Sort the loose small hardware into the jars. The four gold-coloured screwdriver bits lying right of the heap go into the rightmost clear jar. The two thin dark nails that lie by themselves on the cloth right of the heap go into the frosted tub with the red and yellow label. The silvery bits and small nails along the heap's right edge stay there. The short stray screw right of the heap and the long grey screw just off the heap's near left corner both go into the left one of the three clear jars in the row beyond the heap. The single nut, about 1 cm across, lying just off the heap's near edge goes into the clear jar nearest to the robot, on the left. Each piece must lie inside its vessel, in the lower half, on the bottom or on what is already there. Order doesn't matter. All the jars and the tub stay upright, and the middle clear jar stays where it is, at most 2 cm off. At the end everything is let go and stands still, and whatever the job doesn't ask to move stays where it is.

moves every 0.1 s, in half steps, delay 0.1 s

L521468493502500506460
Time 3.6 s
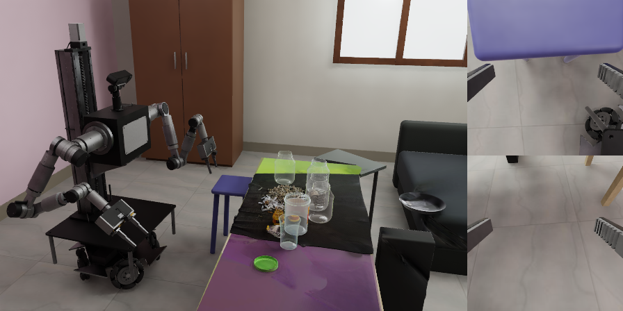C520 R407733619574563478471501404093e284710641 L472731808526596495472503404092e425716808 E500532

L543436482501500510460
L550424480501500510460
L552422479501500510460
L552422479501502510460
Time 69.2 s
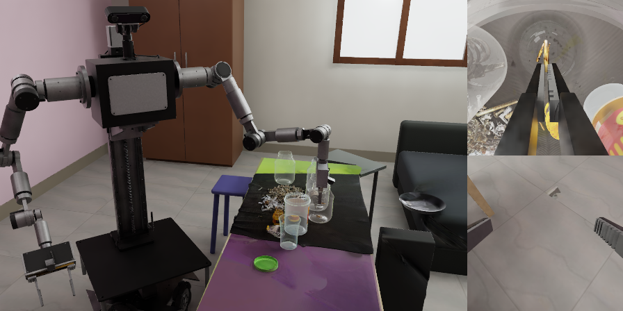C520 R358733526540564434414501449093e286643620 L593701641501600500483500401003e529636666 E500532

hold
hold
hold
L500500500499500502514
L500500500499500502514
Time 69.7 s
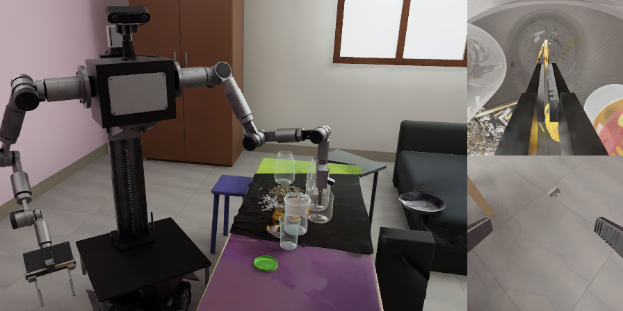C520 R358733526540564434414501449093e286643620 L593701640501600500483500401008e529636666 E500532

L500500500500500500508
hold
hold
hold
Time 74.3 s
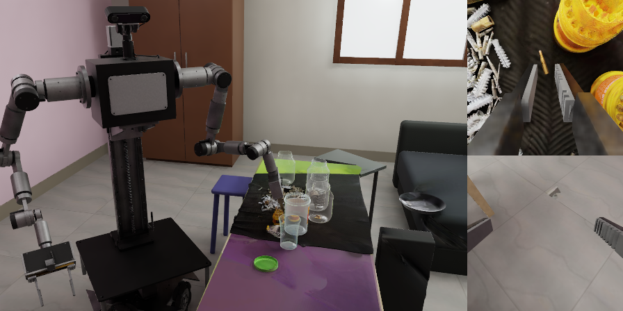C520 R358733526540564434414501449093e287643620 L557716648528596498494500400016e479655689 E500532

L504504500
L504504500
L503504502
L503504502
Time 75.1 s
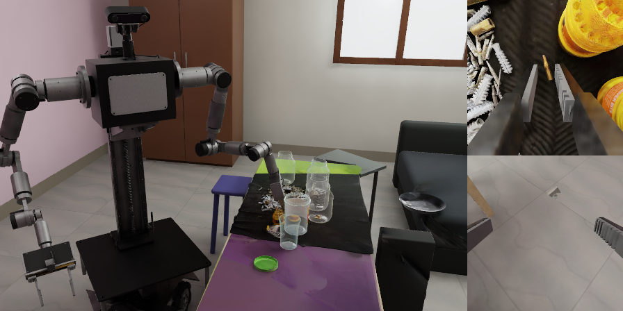C520 R358733526540564434414501449093e287643620 L558717649528596498494500400016e480655690 E500532

L500506500
L502506501
L500504500
L500504500
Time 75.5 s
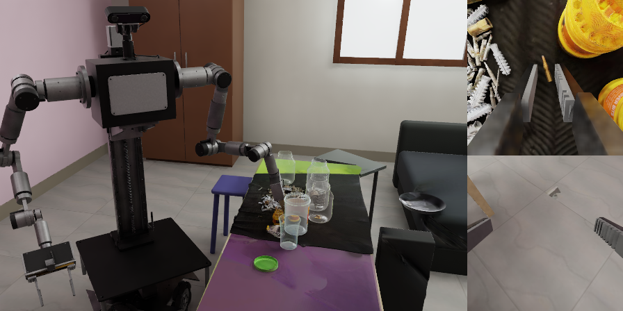C520 R358733526540564434414501449093e287643620 L558718649528596498494500400016e480655690 E500532

hold
hold
hold
hold
L500500500499500502484
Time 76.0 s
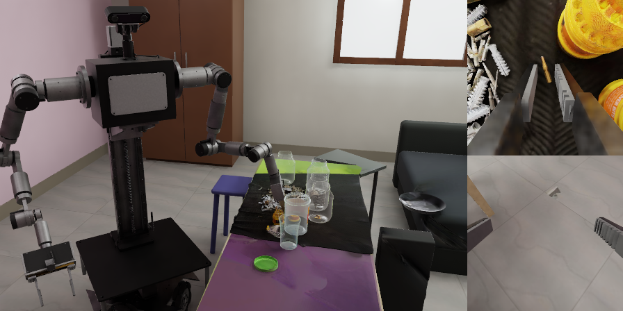C520 R358733526540564434414501449093e287643620 L558718648528596498494500400016e480655690 E500532

L500500500499500502484
L500500500500500500493
hold
hold
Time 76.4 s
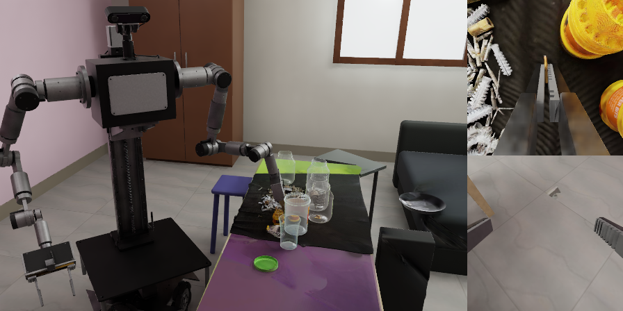C520 R358733526540564434414501449093e287643620 L558719649528596498495500400004e480655690 E500532

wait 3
L500480500
L500460500
L501436498
L501416498
L510408499
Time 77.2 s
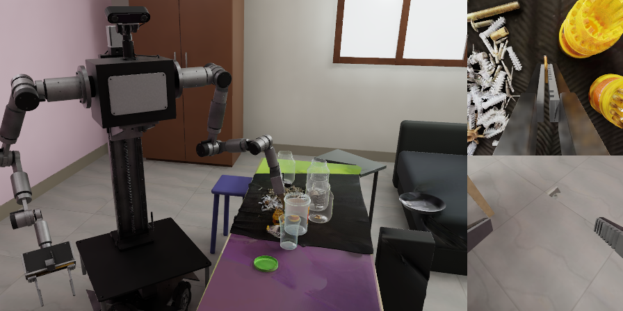C520 R358733526540564434414501449093e287643620 L558708650527596499495500400004e482654687 E500532

L521406496500500504497
L543414490499500509497
L562418485499500513497
L565422484501500514497
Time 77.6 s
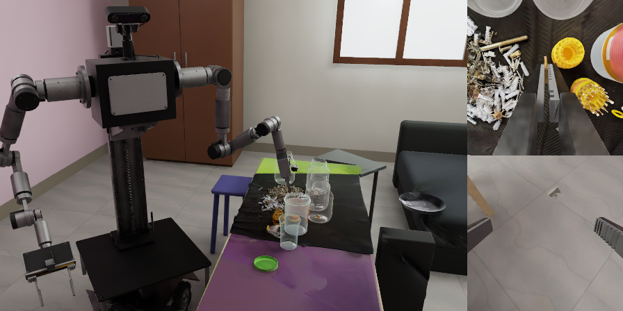C520 R358733526540564434414501449093e287643620 L564690648523597499495500400004e497652678 E500532

L567422484499500513497
L566424485498500515497
L569422485498500515497
L567422484499500513497
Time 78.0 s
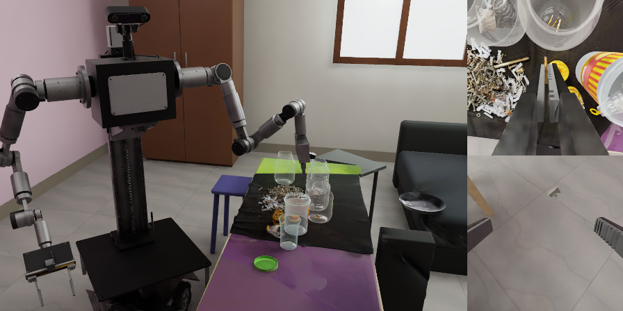C520 R358733526540564434414501449093e287643620 L578674645511599499495500400003e521641667 E500532

L566422485501500514497
L554436487498500511497
L540450491499500506497
L519474495
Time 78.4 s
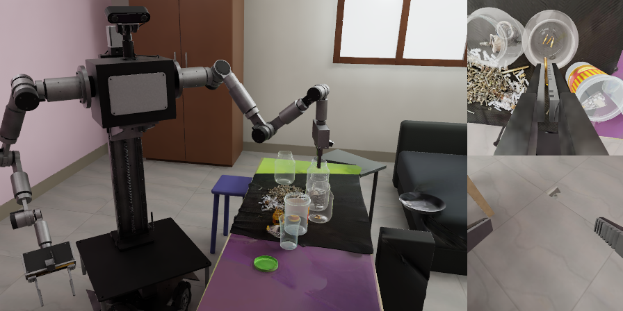C520 R358733526540564434414501449093e287643620 L590660643502600499496500400003e538626661 E500532

L505494499
hold
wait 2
L502516497e496504502
L510564490e486520508
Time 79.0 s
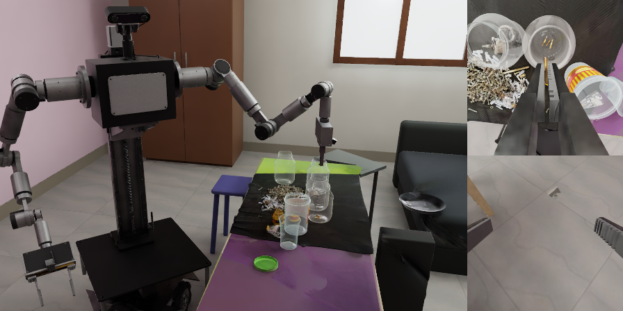C520 R358733526540564434414501449093e287643620 L592659642501600499495499400003e540623661 E500532

L515618486e472538516
L510654487e465546521
L500664496e461546524
L493644505e465540524
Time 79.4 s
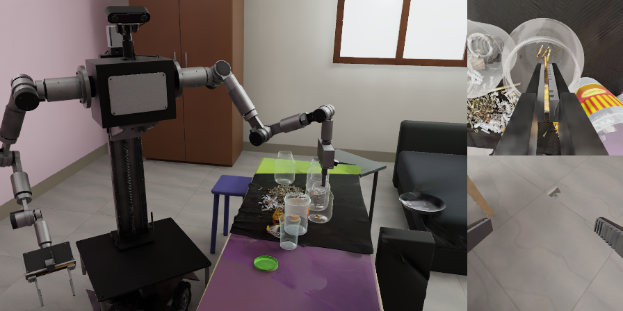C520 R358733526540564434414501449093e287643620 L595685639502600499495499400003e535630664 E500532

L491592508e479524516
L494536506e492508507
L499506502
hold
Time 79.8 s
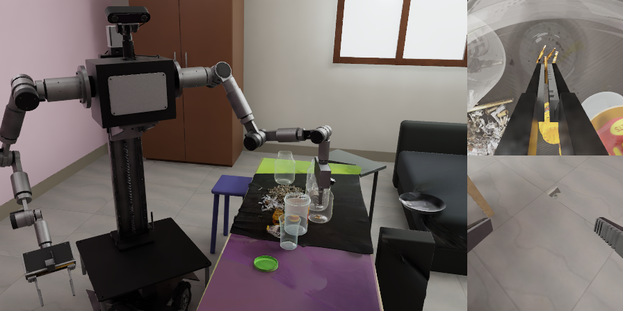C520 R358733526540564434414501449093e287643620 L593702641501600500495500400003e530636668 E500532

hold
hold
L500500500500500500515
L500500500500500500515
L500500500500500500509
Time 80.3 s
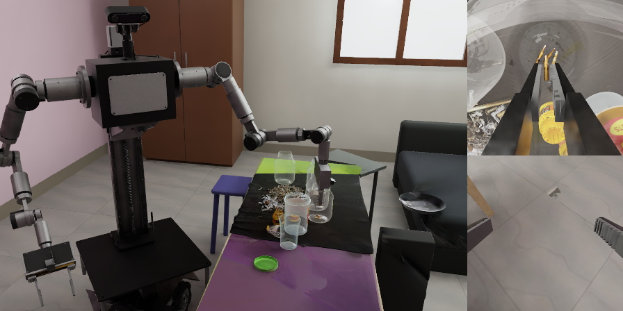C520 R358733526540564434414501449093e287643620 L593702641501600500495500400013e530636667 E500532

hold
hold
hold
L500478500
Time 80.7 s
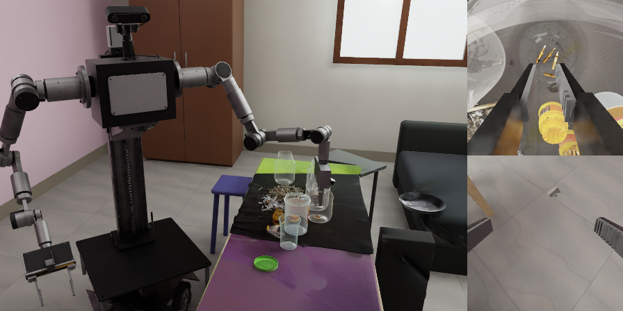C520 R358733526540564434414501449093e287643620 L593702641501600500495500400017e530635667 E500532

L500458500
L501432498
L500412500
L500422500
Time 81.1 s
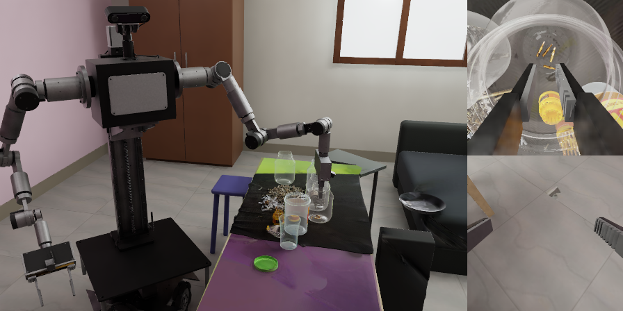C520 R358733526540564434414501449093e287643620 L593691640500600500495500400017e532634666 E500532

L497438501
L488446500500512500500
L481450501500524500500
L474456501500528500500
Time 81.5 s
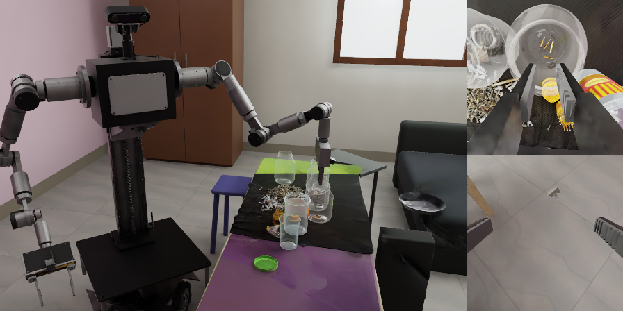C520 R358733526540564434414501449093e287643620 L591677641500600500489500401017e534631664 E500532

L467460502500530500500
L467464502500530500500
L468468503500530500500
L483484502500516500500
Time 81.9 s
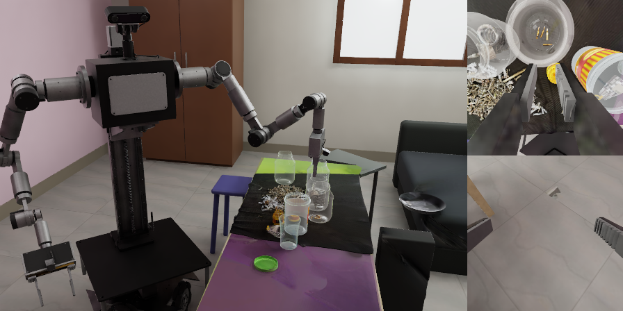C520 R358733526540564434414501449093e287643620 L584667641501600499464499407017e535631665 E500532

L496496500
hold
hold
L488512500500502500500e489510503
L453544498503508499500e456540509
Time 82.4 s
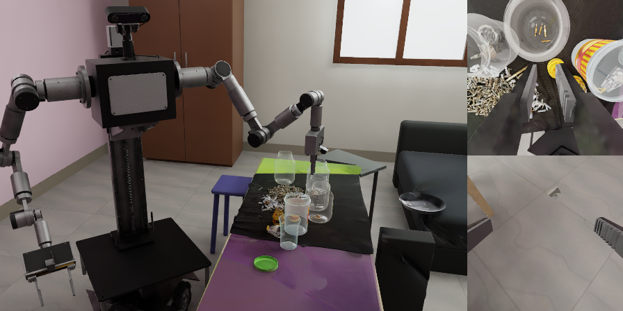C520 R358733526540564434414501449093e287643620 L583667641501600499462500408017e533633666 E500532

L410576496505516499500e416568521
L378592503503518499500e389578533
L364588511499516502500e375574543
L381566519498510503500e390554543
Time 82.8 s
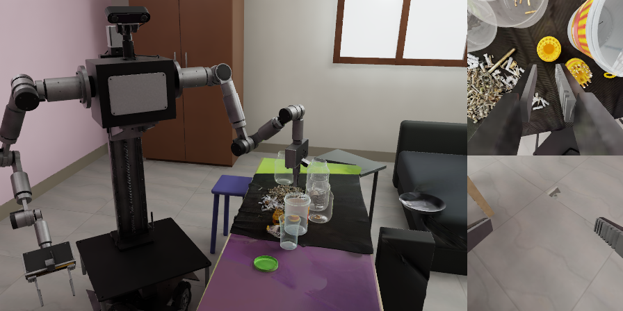C520 R358733526540564434414501449093e287643620 L563682641502600500452501412017e517644670 E500532

L421538517498504503500e428528528
L468514507e473510510
L495504501
hold
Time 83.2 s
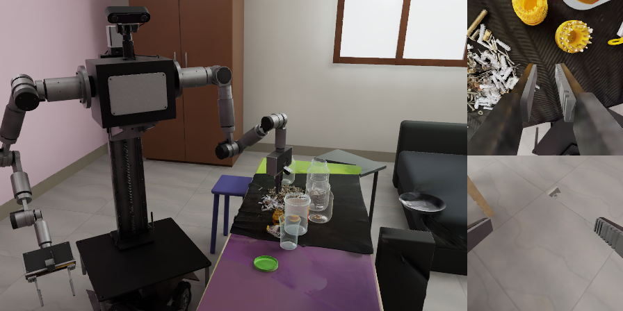C520 R358733526540564434414501449093e287643620 L549690643500600500449500414017e502651676 E500532

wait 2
L491516499e487504506
L466560499e453514526
L437602501e416520546
L417618507e399518555
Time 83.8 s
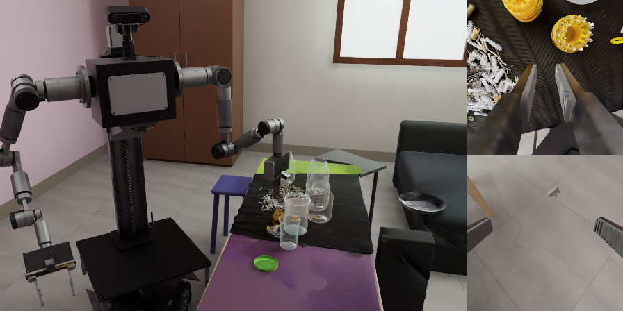C520 R358733526540564434414501449093e287643620 L545698642501600499449499414017e496653679 E500532

L414606513e404508553
L441566510e438502536
L475524507e476500514
L495504501
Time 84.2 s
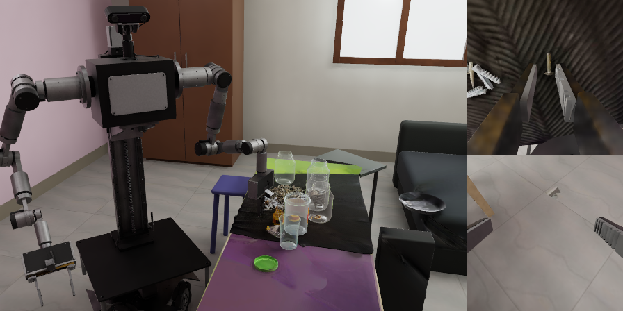C520 R358733526540564434414501449093e287643620 L531716644500600500449500414017e480655688 E500532

hold
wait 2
L501502498
L501504498500496500500
L501504498500494500500
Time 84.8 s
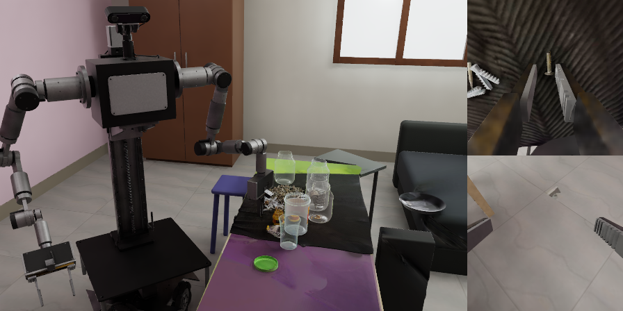C520 R358733526540564434414501449093e287643620 L531717644500600499450500414017e479655688 E500532

L502506497500494500500
L502504497
L501504498500496500500
L503504499
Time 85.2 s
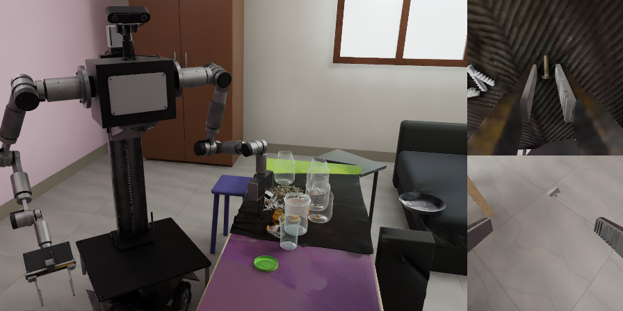C520 R358733526540564434414501449093e287643620 L531718643500600499453500412017e479655687 E500532

L501504498500496500500
L501504498
hold
L501504498
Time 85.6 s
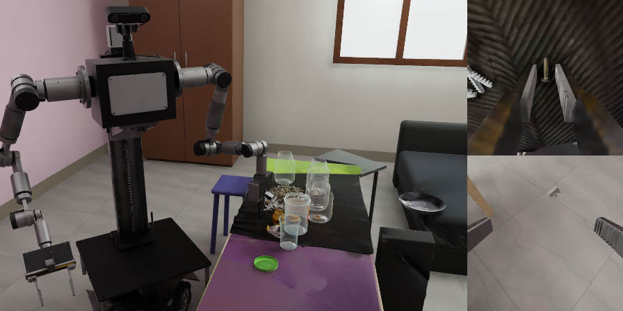C520 R358733526540564434414501449093e287643620 L531718643501600499455500411017e479655687 E500532

L500506500
L500504500
L500504500
hold
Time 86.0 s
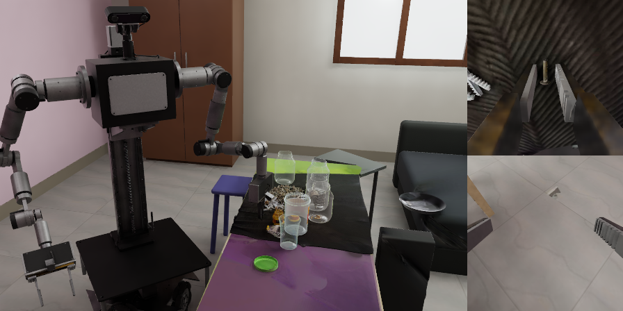C520 R358733526540564434414501449093e287643620 L531719643501600499455500411017e479655687 E500532

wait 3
L501500498500498500482
L501500498500498500482
L500502500500500500492
L497502501
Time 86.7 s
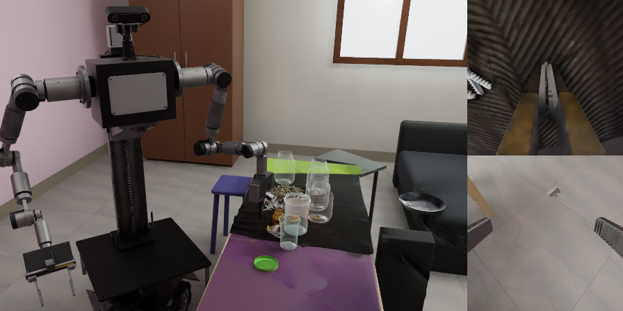C520 R358733526540564434414501449093e287643620 L531719643501600499455500410002e479655687 E500532

L498496499
hold
hold
hold
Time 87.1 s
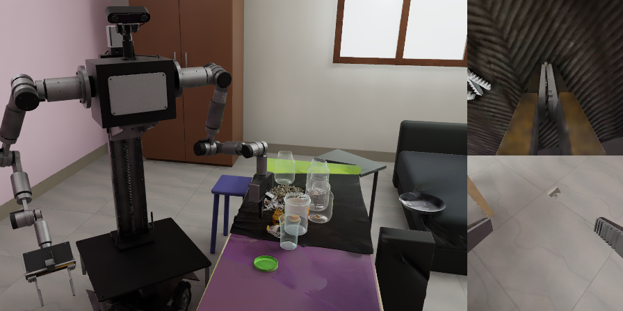C520 R358733526540564434414501449093e287643620 L531719643501600499455500410002e479655686 E500532

L501476503
L501452503
L517432514
L532416528
L547414539
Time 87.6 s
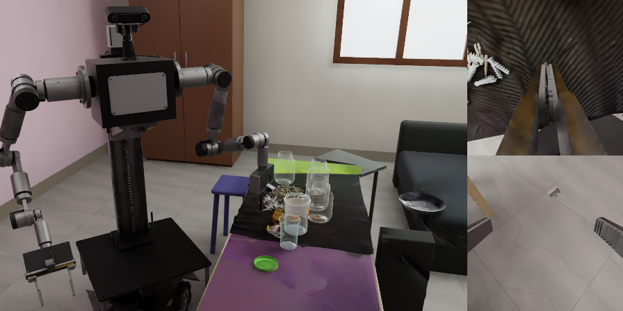C520 R358733526540564434414501449093e287643620 L533707645500600500456500410002e483654685 E500532

L554418547
L559420550
L556420551
L556418551
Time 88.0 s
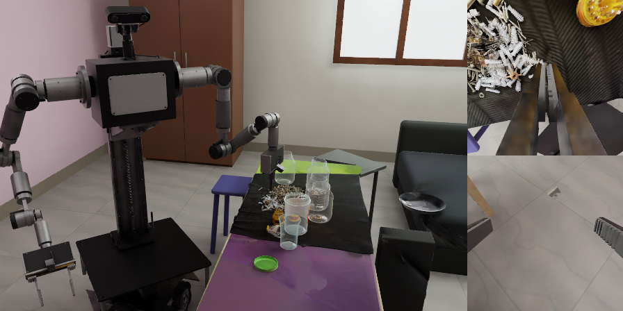C520 R358733526540564434414501449093e287643620 L544690656500600500456500410002e497653683 E500532

L559420550
L550434541
L536450530
L519472515
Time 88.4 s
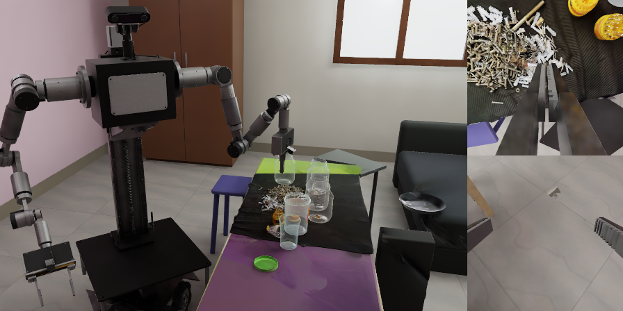C520 R358733526540564434414501449093e287643620 L555674666501600500456500410002e513648682 E500532

L506492501
hold
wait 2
L506502506e505498503
L526506520503502502498e515494513
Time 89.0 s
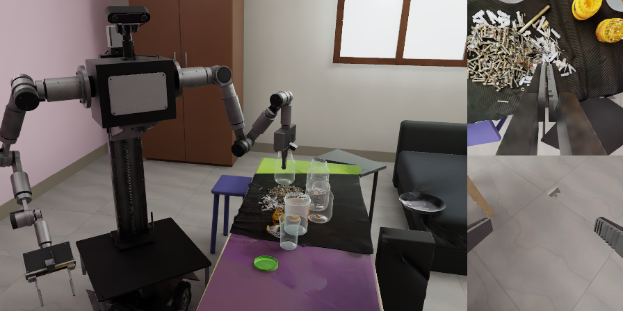C520 R358733526540564434414501449093e287643620 L557672667501600500456500410003e517647682 E500532

L552508537508502502498e532486525
L575510555508502502498e543480537
L588510572506500501498e550474545
L595506583504500500498e553466549
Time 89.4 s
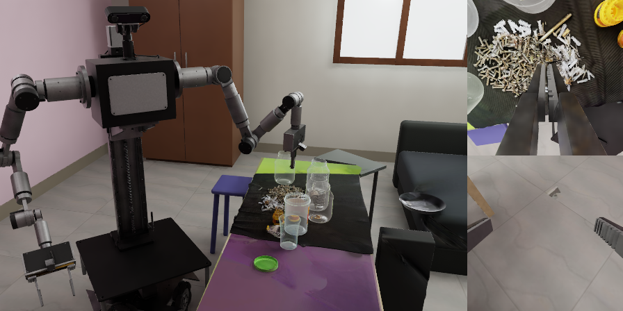C520 R358733526540564434414501449093e287643620 L570674676499600504454503411003e524643688 E500532

L597502591e555460553
L598496594497498501498e557454554
L588490588496498500498e551452548
L574486580494498499498e543454541
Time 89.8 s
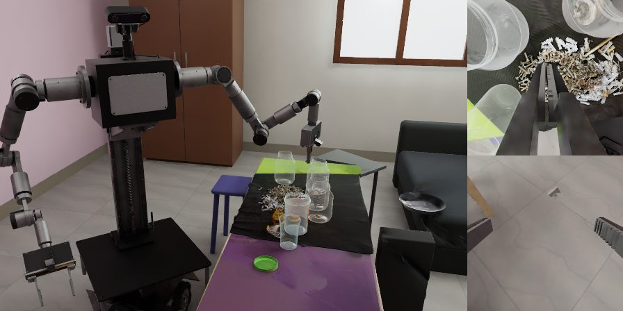C520 R358733526540564434414501449093e286643620 L590675695498600504454503411002e535635698 E500532

L565484568493496496498e536458534
L546486548494498494498e524468526
L527490529e514480515
L510494510e506492506
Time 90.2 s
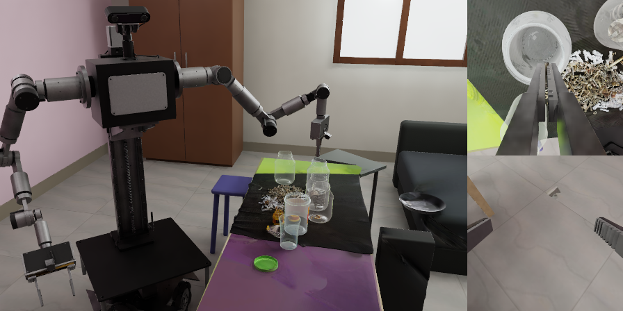C520 R358733526540564434414501449093e286643620 L602672708501600500455500410002e541627705 E500532

hold
hold
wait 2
L504516500e497504498
L512560500497498501498e489514491
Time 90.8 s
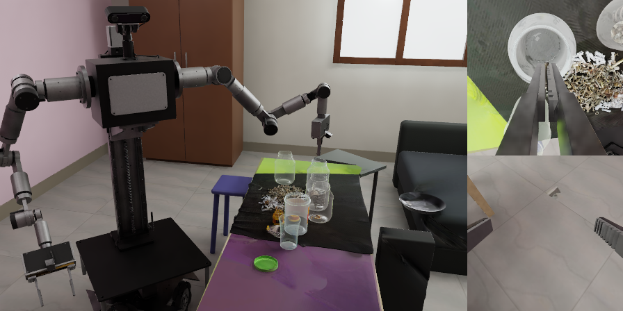C520 R358733526540564434414501449093e287643620 L604672709501600500456500410002e541627705 E500532

L514604499e480524483
L512626500e475530479
L503618502503502499498e477526480
L495580501e484518488
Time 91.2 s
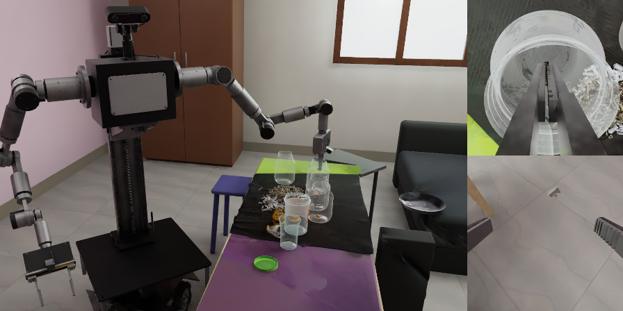C520 R358733526540564434414501449093e287643620 L606694710501600499456500410003e538631703 E500532

L497530501e493506496
L500506500
hold
hold
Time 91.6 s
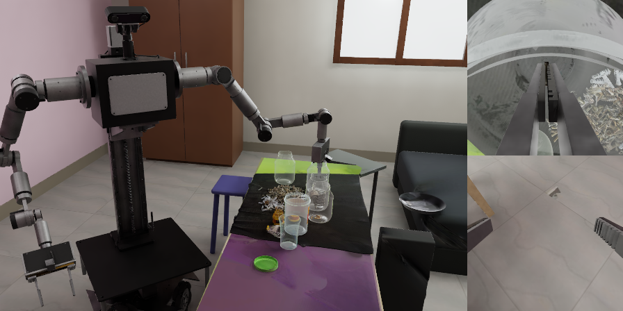C520 R358733526540564434414501449093e287643620 L605701709501600499456500410003e536633701 E500532

hold
L499500502500500500514
L500500500500500500514
L500500500500500500508
hold
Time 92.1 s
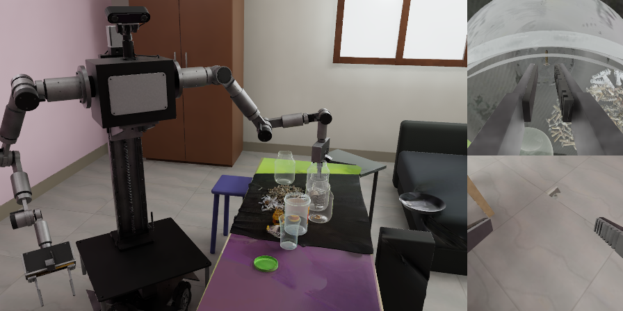C520 R358733526540564434414501449093e287643620 L605701709501600500456500410015e536633701 E500532

hold
hold
L500478500
L500458500
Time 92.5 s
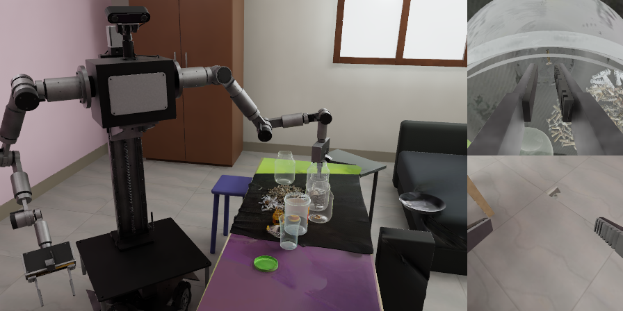C520 R358733526540564434414501449093e287643620 L605700710501600500456500410015e537633701 E500532

L500432500
L500412500
L500420500
L497438501
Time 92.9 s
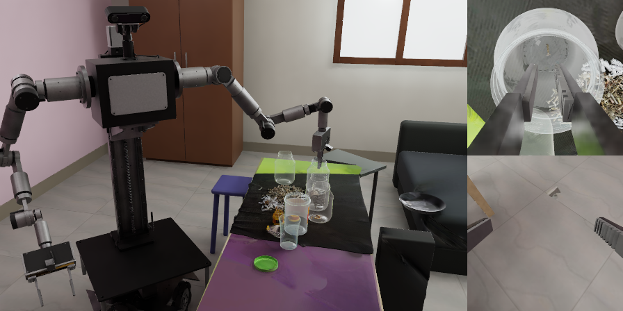C520 R358733526540564434414501449093e287643620 L605686710501600500455500411015e539630702 E500532

L488448500500488500500
L481452501500476500500
L471458502499470502500
L467460502500468500500
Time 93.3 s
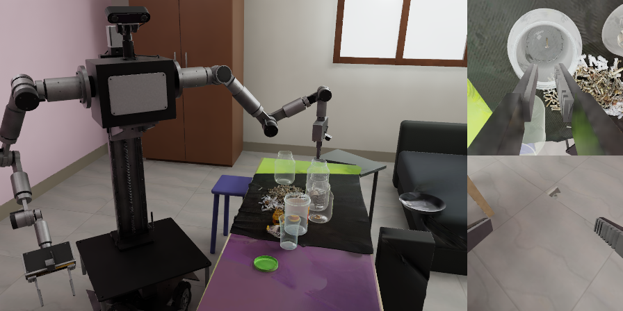C520 R358733526540564434414501449093e287643620 L602674710501600500467500406015e541628701 E500532

L467464502500470500500
L468466503500472500500
L483482502500484500500
L496496500
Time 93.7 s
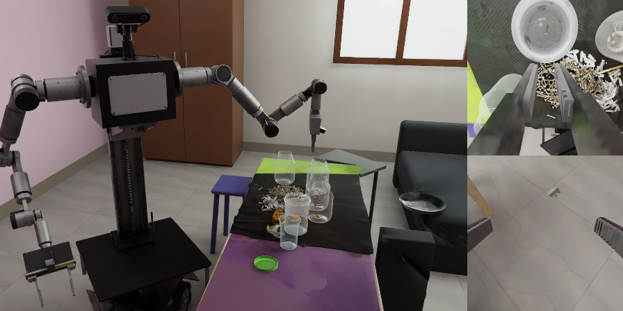C520 R358733526540564434414501449093e287643620 L596666711501600501487501401015e541629698 E500532

hold
hold
L496510495498494499500e492508493
L482538487493478496500e472530477
L461570484490456494500e442552457
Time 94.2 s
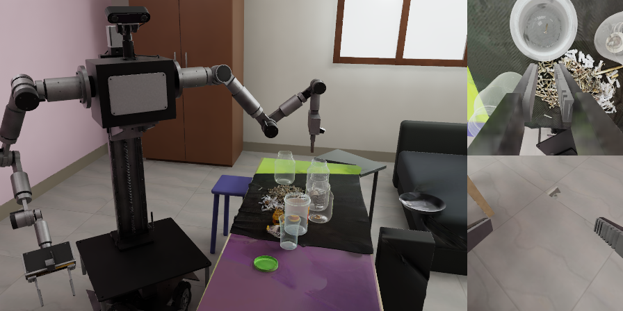C520 R358733526540564434414501449093e287643620 L594668710502600499493499400015e538631696 E500532

L430598485487436495500e413568438
L397610494489424498500e393568426
L365612505494418506500e379558421
L346596522501418510500e379540425
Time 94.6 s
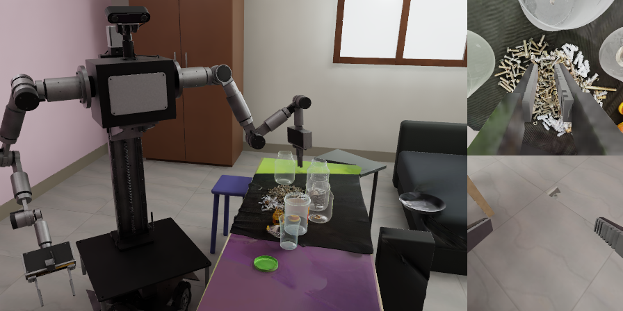C520 R358733525540564434414501449093e287643620 L578689708507599493542491410015e521644683 E500532

L335580525506426513500e385526431
L358556522506444513500e407512446
L410528515505468507500e446504469
L465510505502490504500e478500487
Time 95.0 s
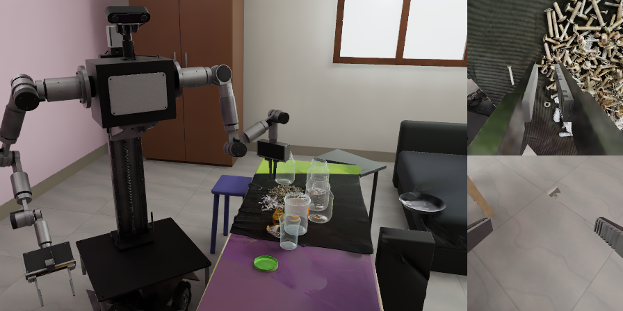C520 R358733525540564434414501449093e287643620 L547703713502600499580498440015e500649670 E500532

L495502501
hold
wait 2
L479526500e471504497
L439572502e417506491
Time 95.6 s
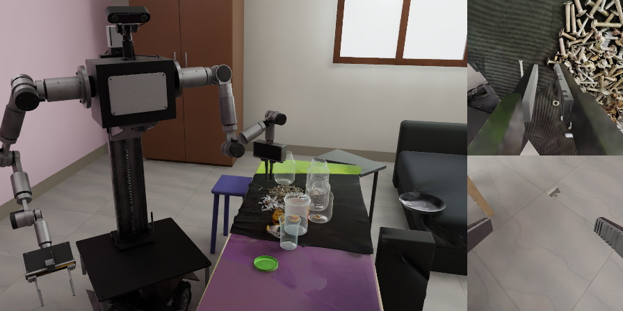C520 R358733525540564434414501449093e287643620 L544705714501600500582499443015e496650668 E500532

L423578501e407504492
L458536501e452500495
L490508501
hold
